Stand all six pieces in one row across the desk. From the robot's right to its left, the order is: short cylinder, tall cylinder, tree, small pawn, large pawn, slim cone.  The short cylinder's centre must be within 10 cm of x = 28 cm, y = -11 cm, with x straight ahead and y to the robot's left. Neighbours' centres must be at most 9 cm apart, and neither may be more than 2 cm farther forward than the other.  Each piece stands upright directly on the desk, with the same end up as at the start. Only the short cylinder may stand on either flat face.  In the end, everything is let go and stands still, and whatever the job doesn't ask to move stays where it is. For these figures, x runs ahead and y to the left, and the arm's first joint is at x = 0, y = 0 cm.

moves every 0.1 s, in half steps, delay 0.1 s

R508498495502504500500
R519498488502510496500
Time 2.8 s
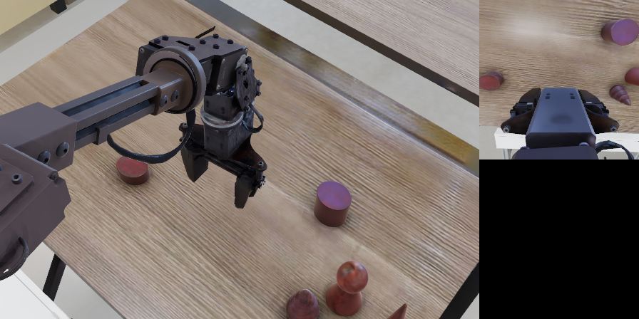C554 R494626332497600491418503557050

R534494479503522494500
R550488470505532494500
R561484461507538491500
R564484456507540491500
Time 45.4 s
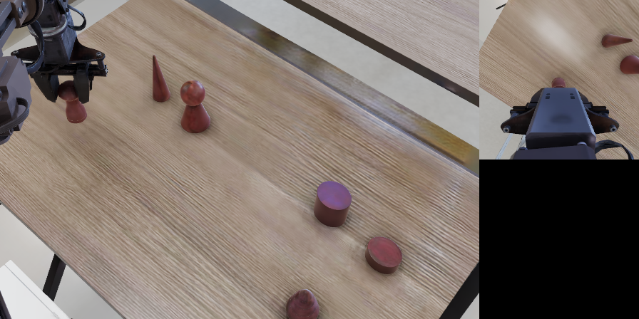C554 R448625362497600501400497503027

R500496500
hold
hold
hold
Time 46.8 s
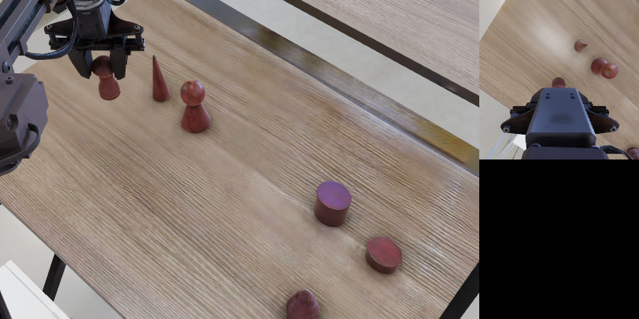C554 R464614362497600506400497501027

R557490491
R567492490
R577488489
R561492491500504500490
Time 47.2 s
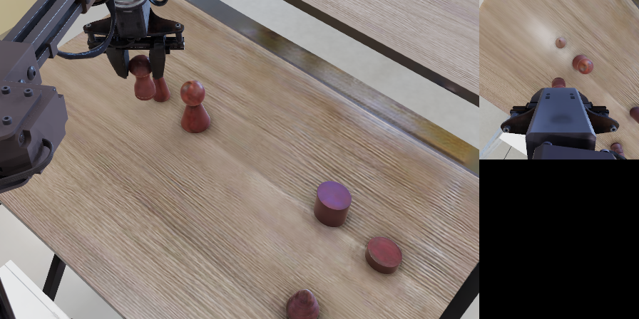C554 R475613360498600506400498501027

R559498491498504500490
R567506488
R577506485498502500490
R559508489
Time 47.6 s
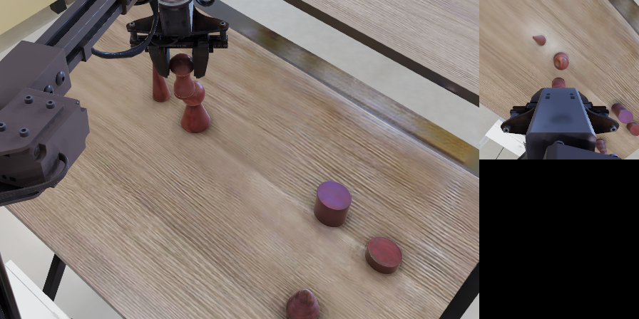C554 R487611359499600506400499501027

R549528490
R549548490496500500490
R547554490
R535564489
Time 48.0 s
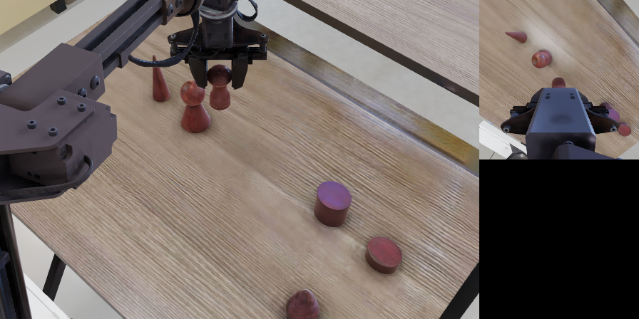C554 R496616358499600505400499502027

R519568490
R505562494
R506550495
R505538494
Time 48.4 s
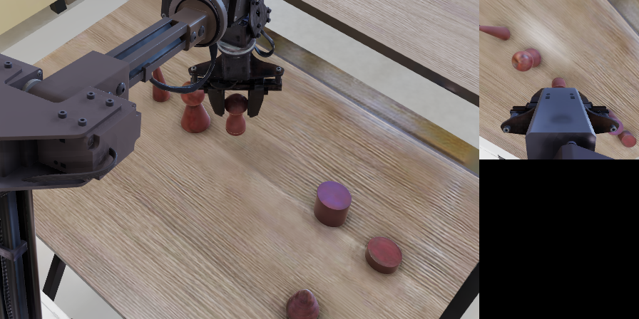C554 R498627357499600505400499503027

R503532494496500502490
R504528496
R504528496
R504526496
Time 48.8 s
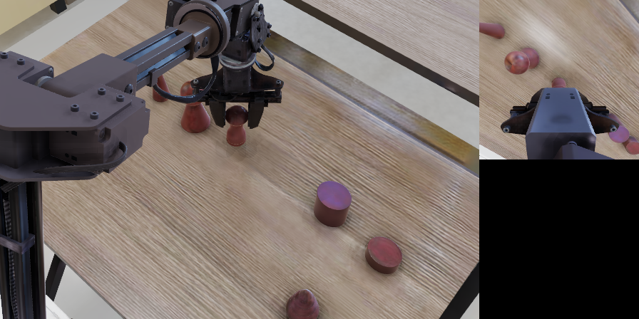C554 R498631357499600504400499503026

R503526494
R503524494
R504518496
R503516494
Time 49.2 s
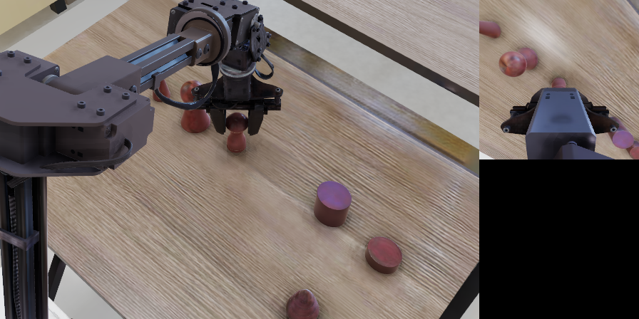C554 R498634357499600503400499503026

R504514496
R504512496
R503510494
R503508494498500502525
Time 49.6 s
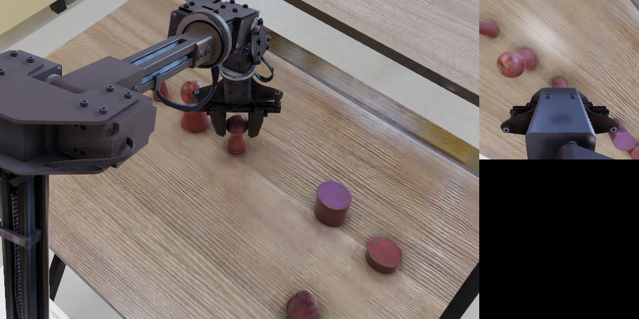C554 R498634357499600503400499503026

R504508496498500502525
R504508496498500502521
R504506496
hold
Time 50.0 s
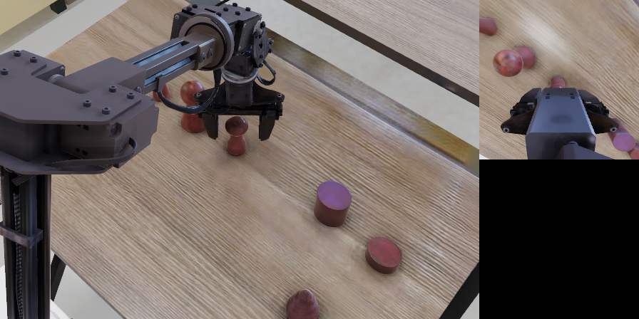C554 R499635356498600503400498502050

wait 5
R503486506504500498500
R505472512508500495500
R507446509510500495500
R508424505510502495500
R516432479508506495500
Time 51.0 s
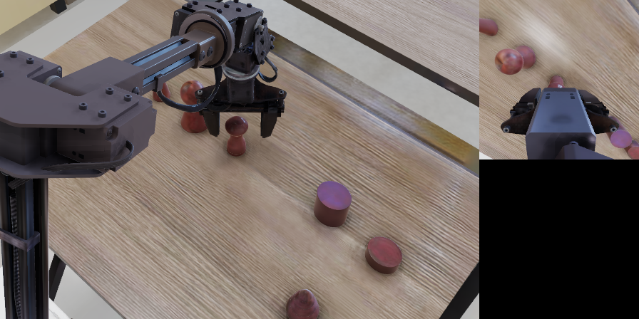C554 R499629357499600505400499503050

R520454450504508498500
R519470438500510500500
R518482434498510502500
R520488432498510502500
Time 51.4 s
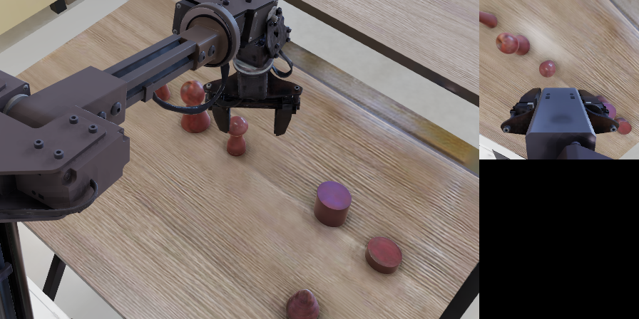C554 R503623347500600506400500507050

R522492426498512500500
R517490446500510498500
R516490448500508500500
R519492438500508500500
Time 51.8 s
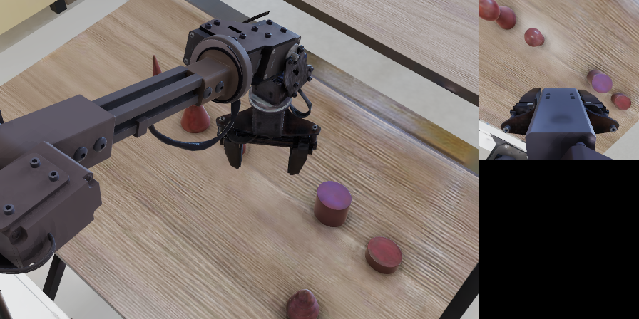C554 R506623335499600503401498513050

R522494428500512500500
R516492448502510498500
R518494450502510498500
R521494440502510498500
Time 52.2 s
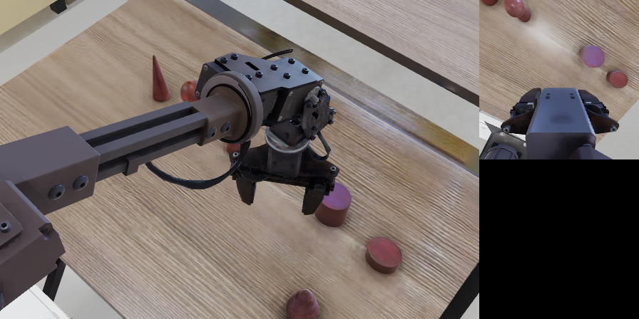C554 R509622323498600503402498518050

R524494428500512500500
R518494450502510498500
R514502459502510498500
R515508461502506498500
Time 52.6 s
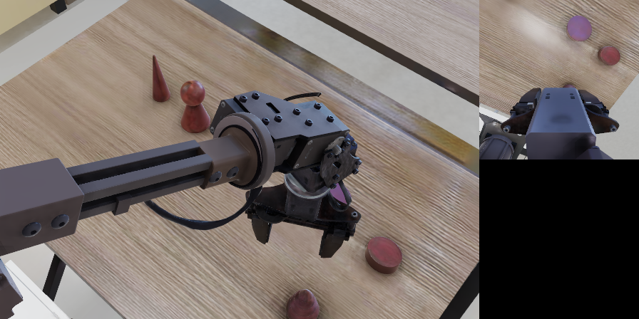C554 R513623312498600503403498524050

R514510459500508500500
R511506465500506498500
R508502477
R503508488
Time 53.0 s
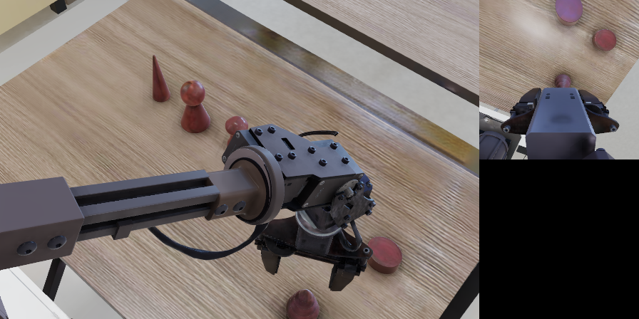C554 R515625305498600502404497528050

R502512496502502498500
R502512500
R502512498
R500514498
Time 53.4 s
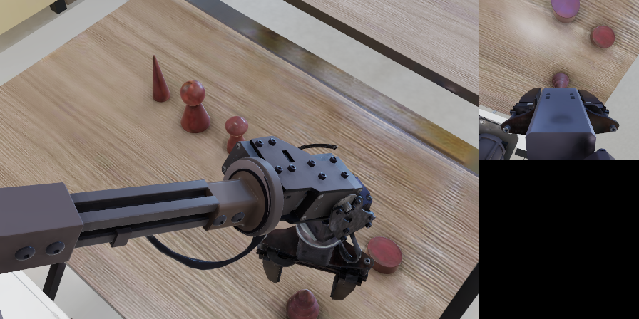C554 R515627305500600503404499528050

R500516498
R500512498
R500506500
hold
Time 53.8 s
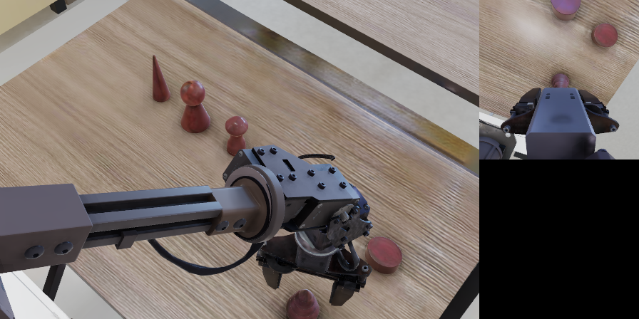C554 R515629304499600503404499528050

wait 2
R502516500
R502532500
R498544498
R500546498
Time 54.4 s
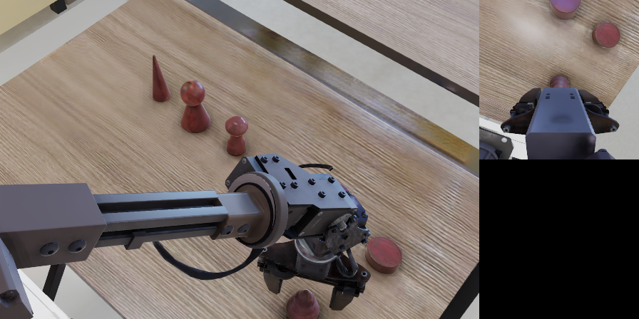C554 R516634304501600503404500528050

R498540498
R498530498
R498516500
R498510498
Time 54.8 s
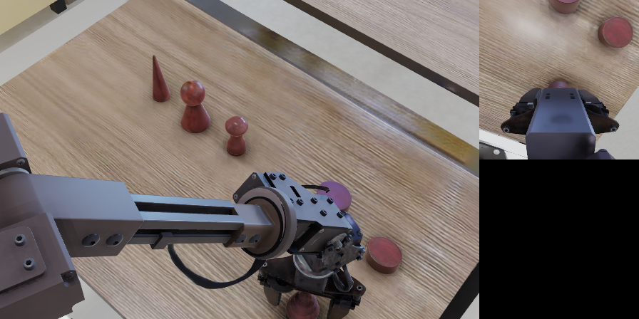C554 R516640304500600503404499528050

R498506498498500502460
R500502500500502502460
R500500500500500502463
R500500500500500500474
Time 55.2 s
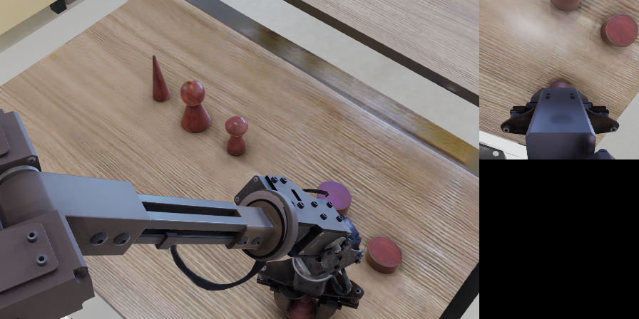C554 R515641304500600502404499528027

R500500500500502500474
R500500500500502500474
R508482505503500494490
R517468509505500490490
R513452507505500492490
R510438505503500494490
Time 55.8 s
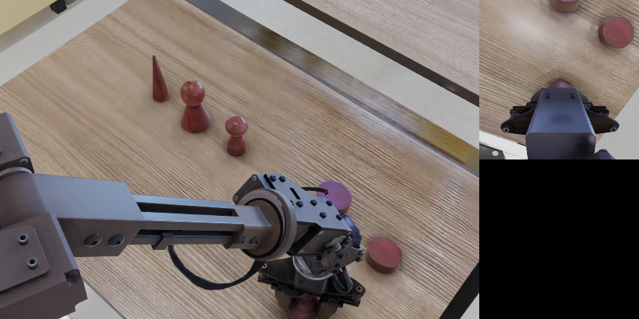C554 R516638304501600503404500528027

R498444500500500500490
R488458495497500506490
R492478495
R500488500
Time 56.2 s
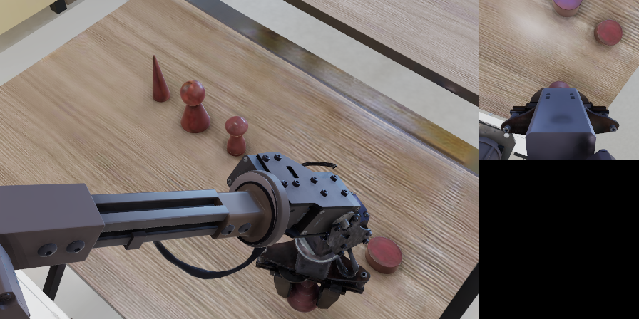C554 R514631304498600502404497528027

R502492502
R502492502
R504494502
R502496500
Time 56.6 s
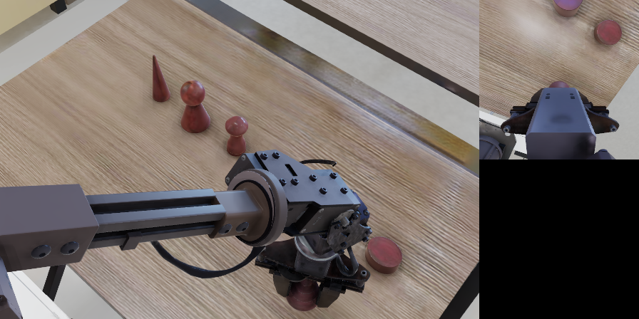C554 R515630304498600502404498528027

hold
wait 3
R500498518500496500490
R499496532500492500490
R497492554502484498490
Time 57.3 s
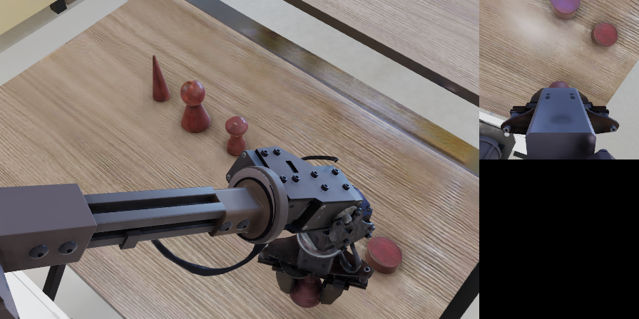C554 R516628305500600503404499527027

R492492571502480498490
R490494575500478498490
R489494577500476500490
R487496577500476502490
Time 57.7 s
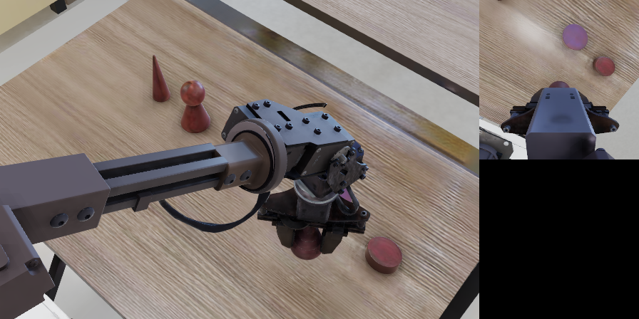C554 R515626319502600505401501514027

R489496579500476500490
R489500557500482500490
R485510556498482502490
R483516564496480502490
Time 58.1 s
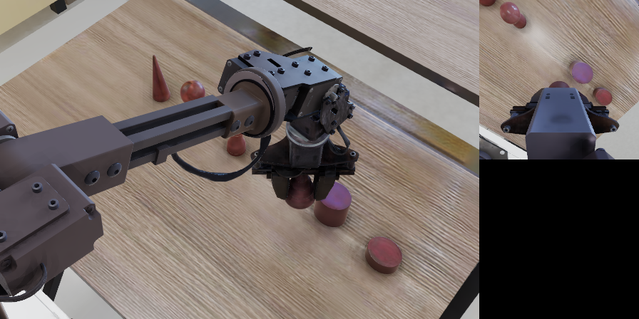C554 R515624331502600506400502502027

R483522578496476502490
R484518550496482504490
R488536529496488502490
R492548525496492502490
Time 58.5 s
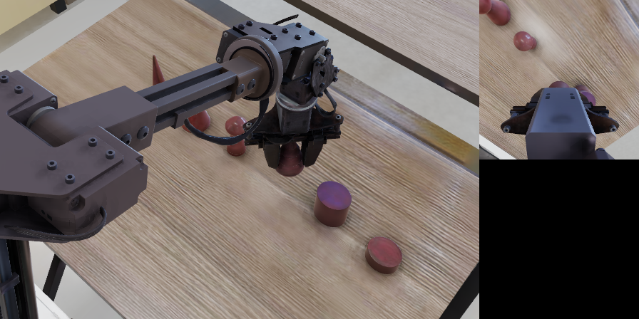C554 R512627340499600504400500492027

R492552525496492502490
R490546523498490502490
R493528515500492500490
R495524506
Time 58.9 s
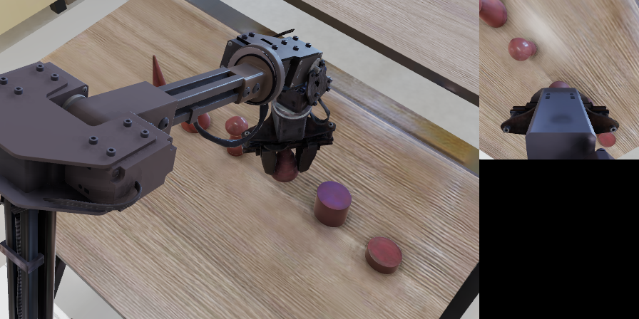C554 R512635344498600502401499488027

R496526502
R494528501
R494528501496498502490
R494524501
